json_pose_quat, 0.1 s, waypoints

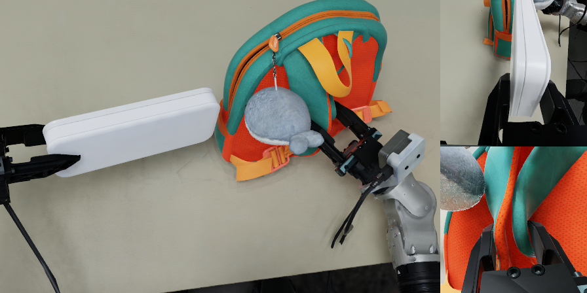R 351 -117 141, 70 68 21, 68 -73 7, 33. L 278 194 217, 29 -87 -40, -93 -36 10, 29. Camera 100 22 681, 35 0 -93, -1 -100 0
{"right": {"position": [0.351, -0.117, 0.141], "rotation": [0.266, -0.572, -0.258, -0.732], "gripper": 0.033}, "left": {"position": [0.278, 0.194, 0.217], "rotation": [0.342, 0.704, -0.452, 0.427], "gripper": 0.029}}

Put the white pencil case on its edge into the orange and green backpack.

{"right": {"position": [0.352, -0.118, 0.141], "rotation": [0.265, -0.571, -0.256, -0.734], "gripper": 0.000}, "left": {"position": [0.277, 0.192, 0.218], "rotation": [0.345, 0.702, -0.454, 0.427], "gripper": 0.000}}
